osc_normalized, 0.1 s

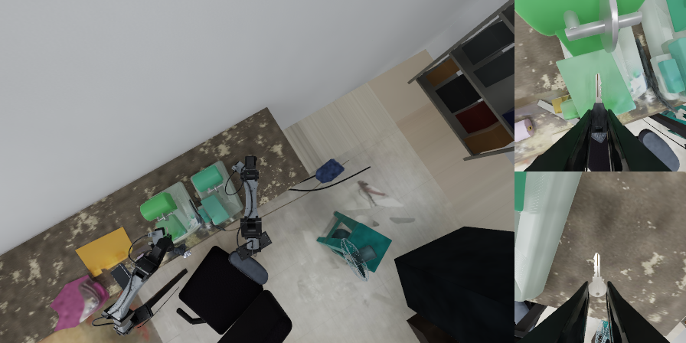R 371 -579 107, 15 6 -99, 37 -93 0, 26. L 295 -38 160, 40 -17 -90, -27 -96 6, 23. Camera 209 -545 1419, 12 -7 -99, -51 -86 0

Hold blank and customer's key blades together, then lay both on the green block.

[-0.041, 0.057, 0.062, 0.063, 0.015, -0.018, 1.00, -0.008, 0.007, 0.025, -0.044, 0.001, 0.022, 1.00]
